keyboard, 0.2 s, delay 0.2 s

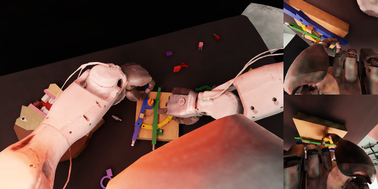R 100 739 213, -9 99 8, 82 12 -56, 11, tips -47 -84 193, -46 -103 194, -28 -77 96, -8 -81 89, 9 -88 81. L 18 740 293, 23 97 -11, 45 -1 89, 0, tips -45 90 186, -45 96 188, -29 79 95, -10 81 92, 9 87 82. Camera 801, 0 93 37, 100 0 0

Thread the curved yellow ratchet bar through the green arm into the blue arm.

R> a2 s3 e2 x11
